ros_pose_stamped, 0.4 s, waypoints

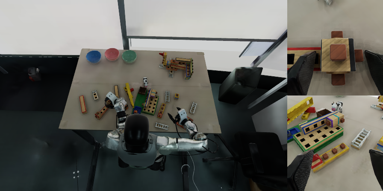R 258 -224 130, 78 55 -30, 58 -82 0, 74. L 354 248 26, 29 66 -69, 86 -50 -13, 64. Camera -180 -18 1139, 48 0 -88, 4 -100 2
right_pose: {position: {x: 0.2577, y: -0.2245, z: 0.1297}, orientation: {x: -0.769, y: -0.244, z: -0.562, w: 0.181}}
right_gripper: {position: 0.0740}
left_pose: {position: {x: 0.3538, y: 0.2480, z: 0.0256}, orientation: {x: -0.809, y: -0.436, z: -0.308, w: 0.244}}
left_gripper: {position: 0.0641}

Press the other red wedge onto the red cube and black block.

right_pose: {position: {x: 0.2577, y: -0.2245, z: 0.1297}, orientation: {x: -0.770, y: -0.243, z: -0.562, w: 0.181}}
right_gripper: {position: 0.0757}
left_pose: {position: {x: 0.3522, y: 0.2445, z: 0.0344}, orientation: {x: -0.809, y: -0.438, z: -0.305, w: 0.244}}
left_gripper: {position: 0.0651}
